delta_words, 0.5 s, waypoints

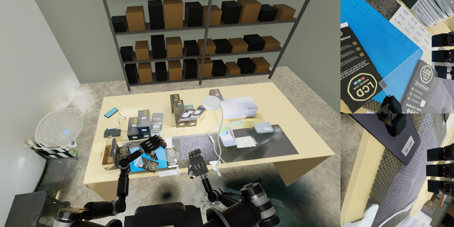R 153 1287 626, 16 88 44, -31 47 -83, 74, tips -107 -60 135, -131 -139 138, -106 -159 138, -82 -178 130. L -143 1207 666, -1 100 -4, 20 4 98, 87, tips -109 49 141, -143 153 135, -114 169 135, -88 188 129. Camera 1317, -3 73 68, 100 3 0

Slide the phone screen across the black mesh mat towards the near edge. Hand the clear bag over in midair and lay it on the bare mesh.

R left 15 up 7 near 5 ccw 8 open 1t498503502m501501500r500500500 L right 0 close 1t500500500i500500500r500500500
